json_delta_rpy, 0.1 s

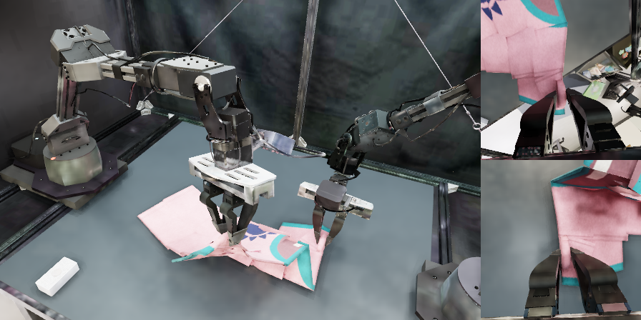R 56 -179 33, -46 3 -89, 4 100 2, 11. L -168 -68 214, -15 -21 -97, -41 -87 25, 11. Camera -472 -222 588, 74 34 -57, 43 -90 2

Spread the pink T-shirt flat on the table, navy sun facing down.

{"right": {"position": {"x": 0.2, "y": 0.5, "z": -0.6}, "grip": 0.00}, "left": {"grip": 0.00}}
